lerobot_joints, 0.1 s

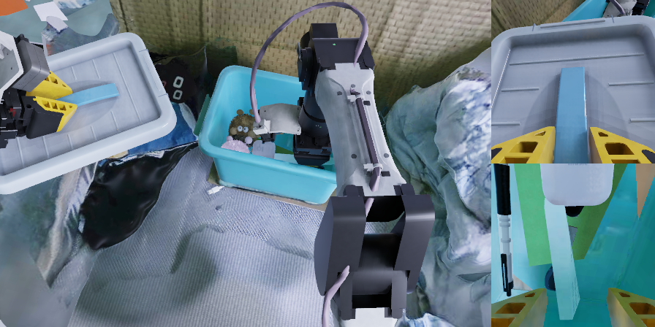R joints 13 144 137 -80 -1 -85, 485 -54 75, 5 4 -100, 99 14 5, 41. L joints 38 111 109 -85 57 95, 378 291 262, 54 -64 -54, -80 -58 -12, 22. Camera 110 -15 704, 45 9 -89, 20 -98 0
{"right_j1.pos": 13.1, "right_j2.pos": 144.3, "right_j3.pos": 137.1, "right_j4.pos": -79.8, "right_j5.pos": -1.1, "right_j6.pos": -84.9, "right_grip.pos": 44, "left_j1.pos": 38.1, "left_j2.pos": 111.1, "left_j3.pos": 108.8, "left_j4.pos": -84.9, "left_j5.pos": 57.3, "left_j6.pos": 94.9, "left_grip.pos": 24}

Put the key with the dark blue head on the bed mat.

{"right_j1.pos": 12.4, "right_j2.pos": 144.5, "right_j3.pos": 135.3, "right_j4.pos": -79.7, "right_j5.pos": -2.4, "right_j6.pos": -86.0, "right_grip.pos": 43, "left_j1.pos": 38.1, "left_j2.pos": 111.1, "left_j3.pos": 108.8, "left_j4.pos": -84.9, "left_j5.pos": 57.3, "left_j6.pos": 94.9, "left_grip.pos": 12}
